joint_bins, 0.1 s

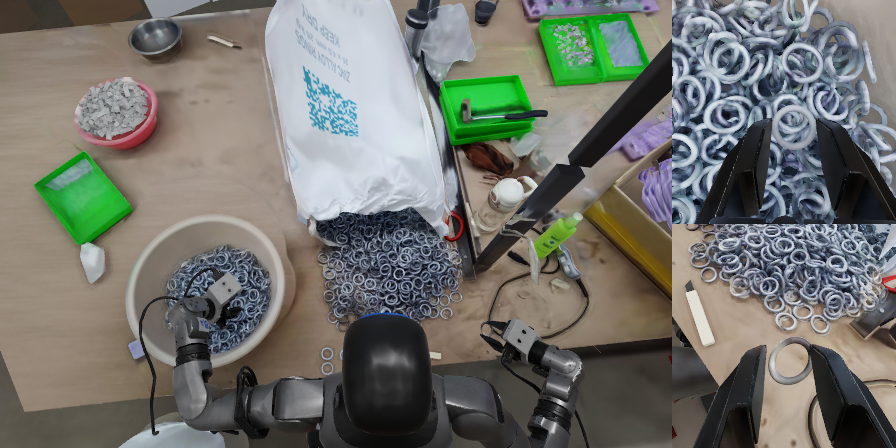R joints 22 -38 -32 -1 18 -11 80, 148 -257 109, 50 65 -57, 83 -55 10, 28. L joints 2 73 8 13 -17 18 -64, 217 319 70, 30 -37 -88, -75 -66 3, 29. Camera -6 60 1084, 39 2 -92, 0 -100 -2

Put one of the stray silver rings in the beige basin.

129 125 132 127 131 125 125 31 128 128 129 128 128 129 128 32
